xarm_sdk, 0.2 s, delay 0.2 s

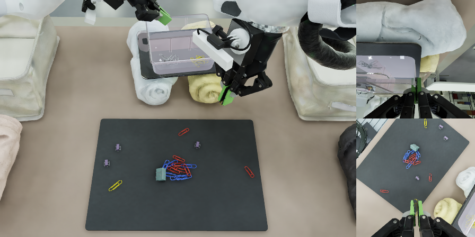R 432 -99 149, -20 26 -94, 78 63 1, 7. L 670 28 136, 5 -63 -77, 99 12 -4, 3. Camera 1 0 701, 57 -1 -82, 0 -100 1
right.set_servo_cartesian([431.5, -98.9, 149.4, 179.4, -19.3, 129.1])
right.set_gripper_position(68)
left.set_servo_cartesian([669.9, 28.4, 136.4, -176.9, 39.3, 99.0])
left.set_gripper_position(29)

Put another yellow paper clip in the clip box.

right.set_servo_cartesian([521.6, -67.6, 200.0, 180.0, -18.8, 129.8])
right.set_gripper_position(1)
left.set_gripper_position(0)
